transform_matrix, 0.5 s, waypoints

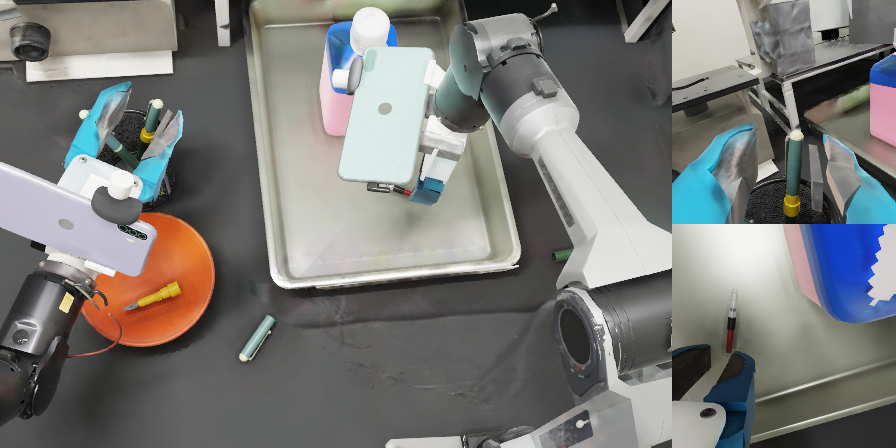R 336 -249 51, 11 -2 -99, 92 -38 10, 21. L 425 65 141, 87 -47 -13, -49 -85 -21, 26. Camera 4 3 866, 34 -15 -93, -18 -98 9
right matrix: 0.377 0.920 0.106 0.336 0.926 -0.378 -0.017 -0.249 0.024 0.105 -0.994 0.051; gripper: 0.021
left matrix: 0.013 -0.486 0.874 0.425 -0.249 -0.848 -0.468 0.065 0.968 -0.212 -0.132 0.141; gripper: 0.026

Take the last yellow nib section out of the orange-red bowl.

right matrix: 0.384 0.918 0.102 0.336 0.923 -0.385 -0.018 -0.249 0.022 0.101 -0.995 0.051
left matrix: 0.024 -0.493 0.870 0.414 -0.253 -0.845 -0.472 0.071 0.967 -0.209 -0.145 0.143; gripper: 0.028
